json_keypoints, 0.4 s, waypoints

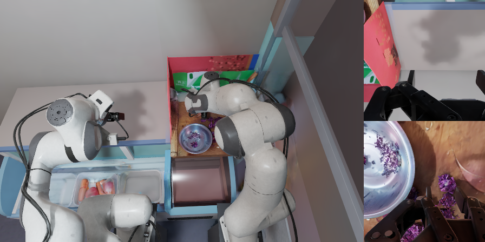R 554 -100 86, 1 4 -100, 100 -9 0, 39. L 345 314 405, 48 0 -88, -3 100 -2, 87. Camera -102 -1 1136, 51 2 -86, 0 -100 -2
{"right": {"points": [552.9, -105.2, 205.5, 524.6, -97.0, 85.5, 583.4, -102.6, 85.8]}, "left": {"points": [286.9, 313.5, 510.2, 342.8, 367.2, 404.1, 346.5, 260.2, 405.9]}}

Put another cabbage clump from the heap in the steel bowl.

{"right": {"points": [572.1, -106.8, 195.5, 542.1, -102.8, 75.7, 600.9, -108.9, 75.4]}, "left": {"points": [286.9, 313.5, 510.2, 342.8, 367.2, 404.2, 346.5, 260.2, 405.9]}}
